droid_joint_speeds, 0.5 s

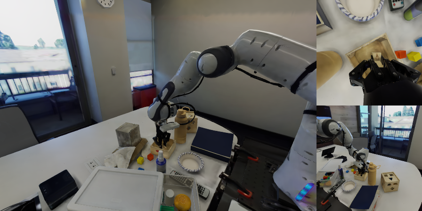R joints -4 64 -3 -85 14 136 -3, 617 -50 31, -20 14 -97, 27 96 8, 31. Camera 163 539 625, 60 -72 -36, -77 -63 -2

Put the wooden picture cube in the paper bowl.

[0.00, 0.00, 0.00, 0.00, 0.01, 0.00, 0.00, 1.00]
